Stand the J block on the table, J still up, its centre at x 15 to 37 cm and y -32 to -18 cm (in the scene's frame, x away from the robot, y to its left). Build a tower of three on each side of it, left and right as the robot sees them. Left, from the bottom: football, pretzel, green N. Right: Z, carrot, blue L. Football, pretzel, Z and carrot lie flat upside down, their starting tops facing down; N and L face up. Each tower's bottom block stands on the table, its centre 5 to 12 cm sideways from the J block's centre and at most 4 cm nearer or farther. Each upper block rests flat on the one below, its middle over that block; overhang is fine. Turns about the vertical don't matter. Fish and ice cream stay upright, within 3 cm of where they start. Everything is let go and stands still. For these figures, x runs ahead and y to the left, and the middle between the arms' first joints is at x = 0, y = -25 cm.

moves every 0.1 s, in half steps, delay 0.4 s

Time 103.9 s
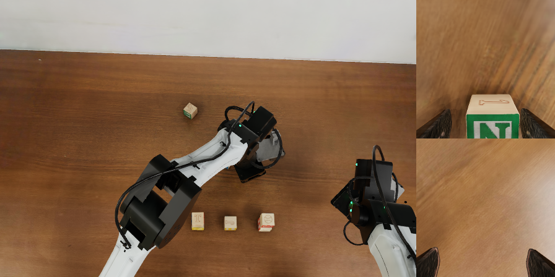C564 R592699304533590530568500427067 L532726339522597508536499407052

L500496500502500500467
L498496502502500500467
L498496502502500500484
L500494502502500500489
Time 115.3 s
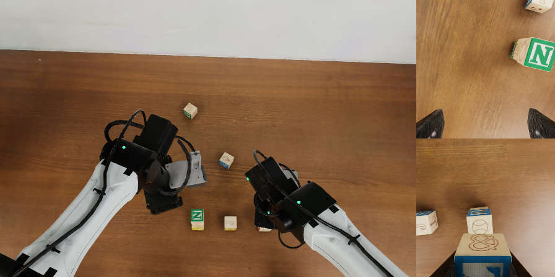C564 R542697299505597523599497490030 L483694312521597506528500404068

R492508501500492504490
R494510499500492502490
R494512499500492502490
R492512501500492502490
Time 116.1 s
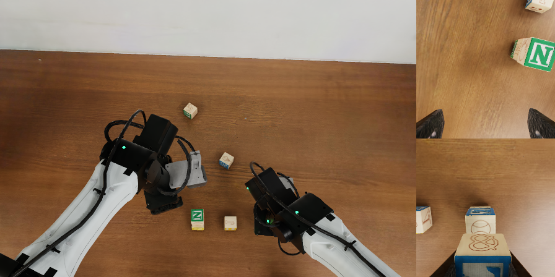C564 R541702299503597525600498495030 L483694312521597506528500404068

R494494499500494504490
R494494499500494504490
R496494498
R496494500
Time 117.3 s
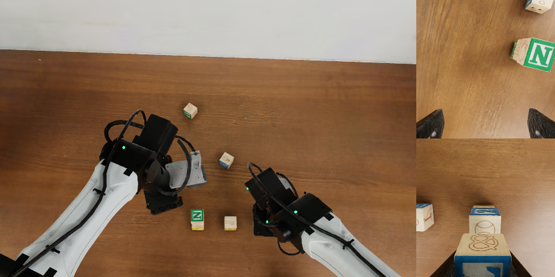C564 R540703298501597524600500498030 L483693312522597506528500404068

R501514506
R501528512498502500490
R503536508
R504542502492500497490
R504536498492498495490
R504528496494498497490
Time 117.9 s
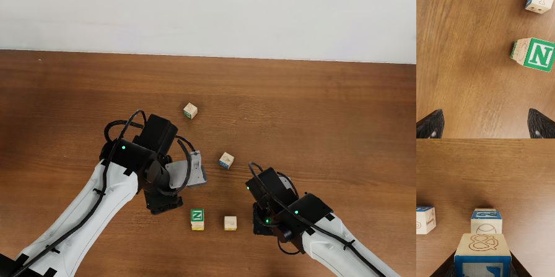C564 R540703300499596527600502497030 L483693312522597506528500404068

R504520496494498497490
R504518496494500497490
R502514496494500497490
R502514496494500497490
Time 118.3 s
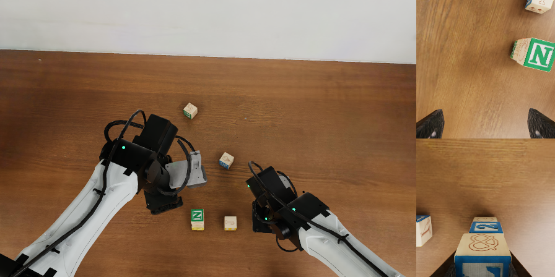C564 R540707301500597526600501497030 L483693312522597506528500404068

R502512496
R502512496
R502510496496500498538
R500506498498500498538
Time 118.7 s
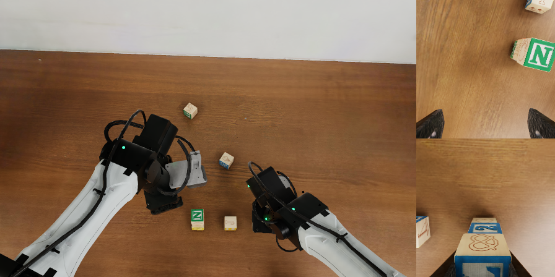C564 R540707301500597525600501497030 L483693312522597506528500404068

R500502498500500500522
hold
hold
hold
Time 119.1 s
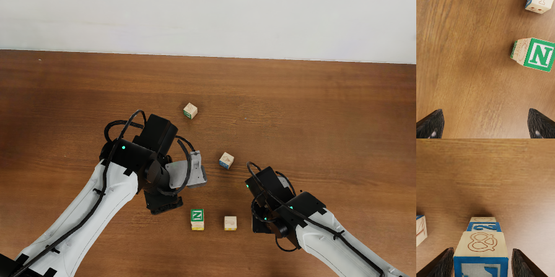C564 R541709301501597524600500497055 L483693312522597506528500404068

R495470508506502503500
R488438519513502507500
R496412522513510509500
R500392528515516509500
R526414526508524505500
R544444524504526502500
R552466518500524498500
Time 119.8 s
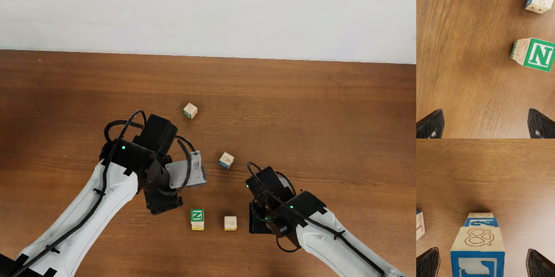C564 R541705300501597523600499497066 L483693312522597506528500404068

R533472515502514500500
R524468520506512501500
R522468522506510501500
R522466522506508501500
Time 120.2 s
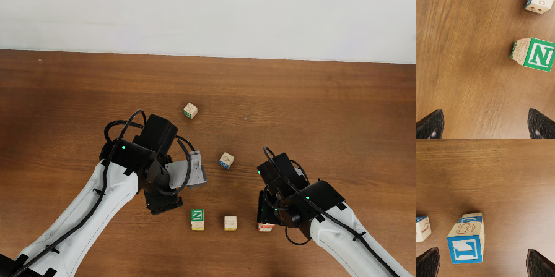C564 R547697302504598522599499484066 L483693312522597506528500404068

R518468521506506501500
R513470517506504501500
R511470517506504501500
R511472517506504501500
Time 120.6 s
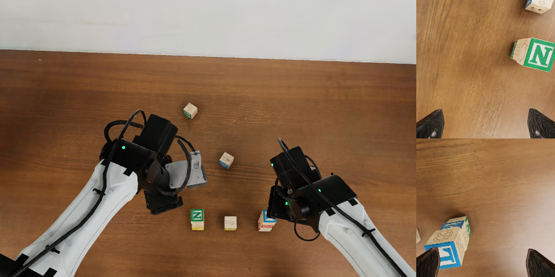C564 R552696303506598521598499478066 L483693312522597506528500404068

R513470517506504501500
R509474515506504501500
R503474514506502503500
R499476512506500501500
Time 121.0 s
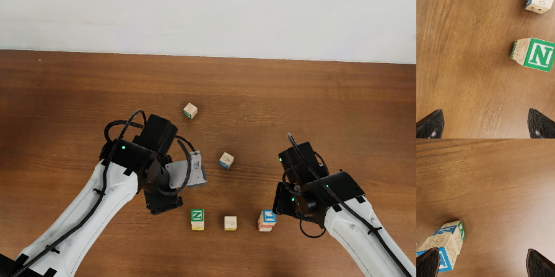C564 R555695305507598521597498474066 L483693312522597506528500404068

R499476512
R497476512
R497478512
R499482508
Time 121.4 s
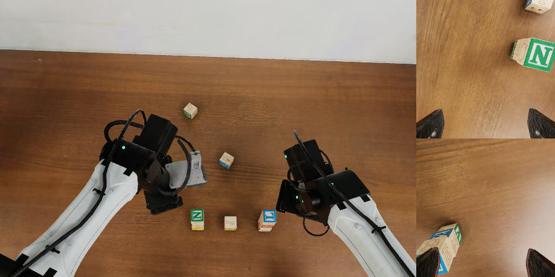C564 R556694305508598521596498472066 L483693312522597506528500404068

R500490504
R500494502
R502496502
R502496500
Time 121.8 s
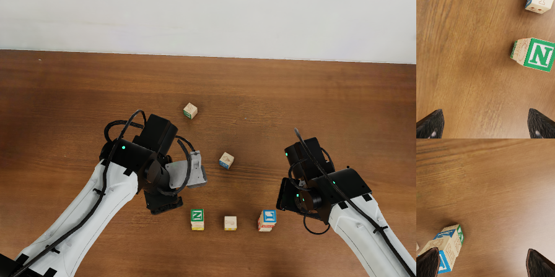C564 R556692306507597522596499472066 L483693312522597506528500404068

R500496500
hold
hold
hold
hold
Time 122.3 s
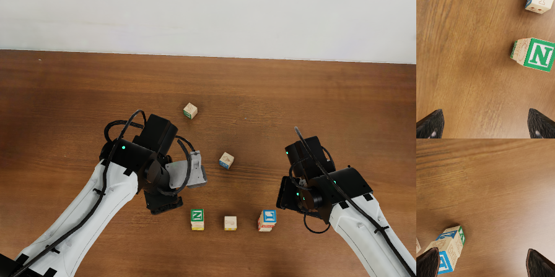C564 R556692307507597523596499473066 L483693312522597506528500404068

hold
hold
hold
hold
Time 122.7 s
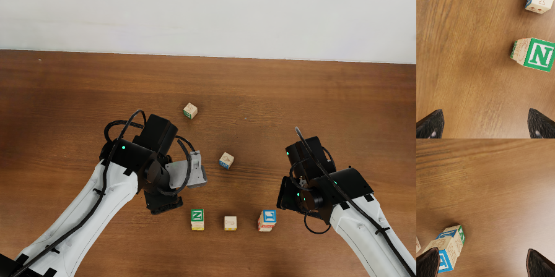C564 R556692306507597523596499473066 L483693312522597506528500404068

hold
hold
hold
hold
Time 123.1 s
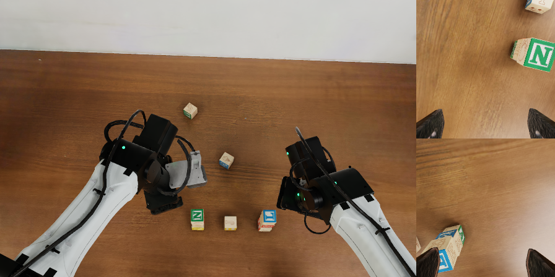C564 R556691306507597523596499473066 L483693312522597506528500404068

hold
hold
hold
hold
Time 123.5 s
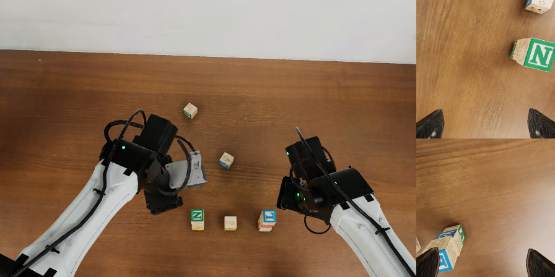C564 R556691306507597523596499473066 L483693312522597506528500404068

done
